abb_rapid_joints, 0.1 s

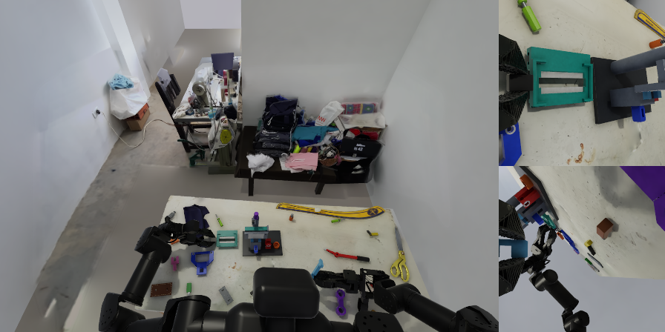R joints -66 -93 111 -117 97 3 -57, 242 -181 108, 6 98 -18, -71 17 69, 22. L joints 2 54 -1 -102 8 6 -73, 405 269 28, 16 -69 -70, -99 -9 -14, 20. Camera -62 75 1182, 63 3 -77, 7 -100 1
T_ROB_R: MoveAbsJ [-65.6,-92.8,111.0,-116.7,97.1,3.0,-56.7], vmax, fine, tool0;
T_ROB_R: g_MoveTo 21.9;
T_ROB_L: MoveAbsJ [1.7,54.1,-0.7,-102.0,7.8,5.8,-73.3], vmax, fine, tool0;
T_ROB_L: g_MoveTo 19.9;

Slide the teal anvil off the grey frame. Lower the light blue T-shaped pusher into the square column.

T_ROB_R: MoveAbsJ [-70.1,-79.5,106.6,-112.9,104.9,1.0,-60.4], vmax, fine, tool0;
T_ROB_R: g_MoveTo 0.0;
T_ROB_L: MoveAbsJ [1.2,54.0,-0.7,-101.9,7.9,5.6,-73.3], vmax, fine, tool0;
T_ROB_L: g_MoveTo 0.0;
